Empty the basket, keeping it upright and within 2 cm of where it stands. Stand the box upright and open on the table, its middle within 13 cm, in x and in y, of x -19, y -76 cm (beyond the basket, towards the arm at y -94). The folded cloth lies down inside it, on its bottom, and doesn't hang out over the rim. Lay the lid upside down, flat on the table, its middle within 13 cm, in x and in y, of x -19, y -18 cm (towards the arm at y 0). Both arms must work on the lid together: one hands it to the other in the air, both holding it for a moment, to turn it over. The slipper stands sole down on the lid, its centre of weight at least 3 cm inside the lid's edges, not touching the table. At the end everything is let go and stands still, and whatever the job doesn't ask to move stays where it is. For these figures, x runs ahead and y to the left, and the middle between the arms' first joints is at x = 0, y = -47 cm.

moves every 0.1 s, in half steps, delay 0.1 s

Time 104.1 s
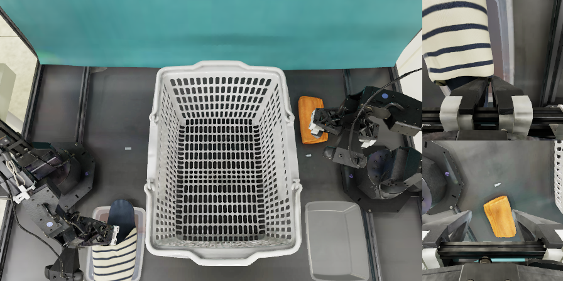C569 R579700327499600499404499529062 L424731269510599498401510513001

R493510555495492495500 L493506506
R493508555493490498500 L497502503500502500529
R491508562493484498500 L499500502500502500529
R492508578493484498500 L499500502500500500520
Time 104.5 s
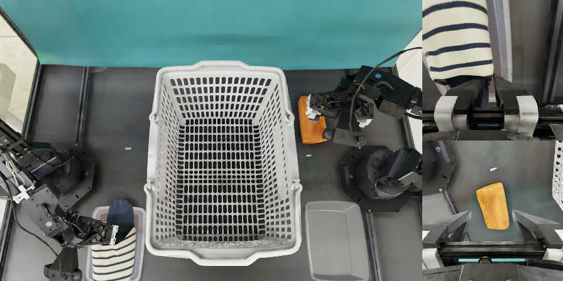C569 R578699339499600498402500520062 L424732269510599498402510514018

R495510555493490498500
R495508555493490498500 L499486502
R491508564494486499500 L499472502
R492508570493486498500 L498466500
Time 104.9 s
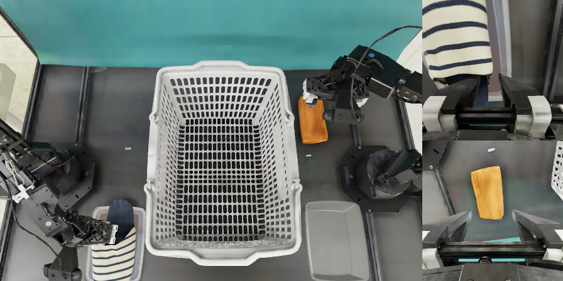C569 R577699351500600497401500510062 L423731270510600499401510514029

R495508563493488498500 L501450498
R493508555493488498500 L503436495
R496508534494492499500 L503428495496500499534
R499508513 L503426497496500499534
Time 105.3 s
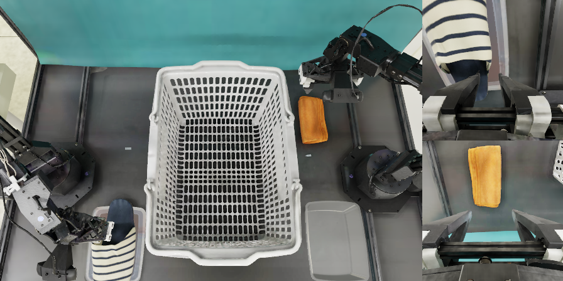C569 R576699362500600495400500502062 L423723271509600500401509514036

R500508500 L504418499498500500521
R497508497 L506412501499498502500
R497508497 L506424501
R499508496 L506424501497494503500
